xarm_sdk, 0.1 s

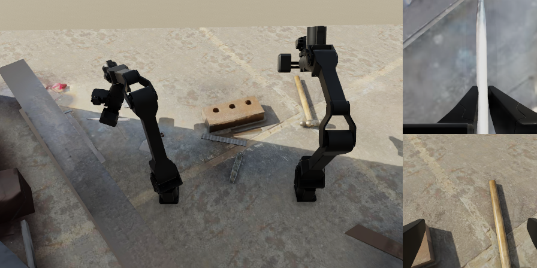R 356 -232 277, 76 0 -66, -2 -100 -1, 86. L 328 476 55, 0 42 -91, 100 -6 -2, 7. Camera -685 114 1097, 66 0 -75, -1 -100 -1
right.set_servo_cartesian([355.6, -231.8, 276.5, -178.9, -49.0, -1.7])
right.set_gripper_position(848)
left.set_servo_cartesian([327.8, 476.2, 55.0, -178.6, -24.5, 86.0])
left.set_gripper_position(65)

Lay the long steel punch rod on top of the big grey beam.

right.set_servo_cartesian([355.7, -231.8, 276.7, -178.9, -49.1, -1.8])
left.set_servo_cartesian([307.1, 468.7, 117.7, -179.0, -25.5, 89.6])
left.set_gripper_position(0)
